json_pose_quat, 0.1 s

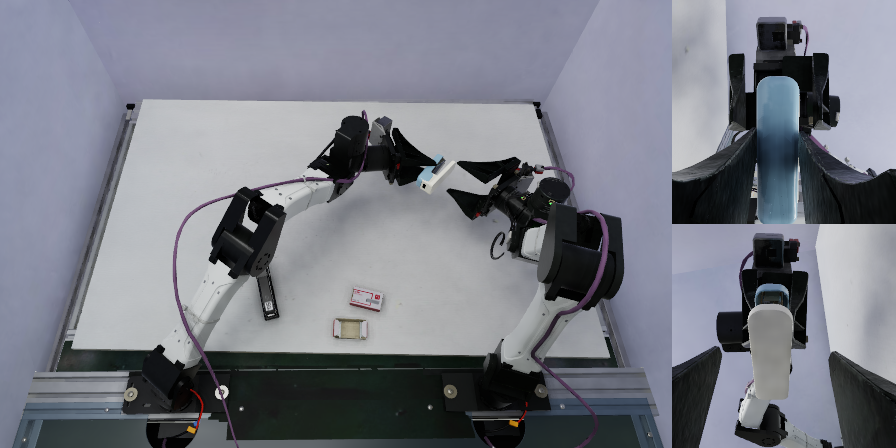R 415 -271 145, 77 63 -7, -17 10 -98, 79. L 445 -203 150, 17 -98 -12, 16 -9 98, 28. Camera -173 3 946, 51 0 -86, 0 -100 0
{"right": {"position": [0.415, -0.271, 0.145], "rotation": [0.641, -0.629, 0.373, -0.232], "gripper": 0.079}, "left": {"position": [0.445, -0.203, 0.150], "rotation": [0.663, 0.739, 0.117, 0.011], "gripper": 0.028}}

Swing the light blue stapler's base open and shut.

{"right": {"position": [0.441, -0.259, 0.150], "rotation": [0.640, -0.628, 0.365, -0.251], "gripper": 0.080}, "left": {"position": [0.443, -0.204, 0.151], "rotation": [0.663, 0.739, 0.116, 0.010], "gripper": 0.000}}
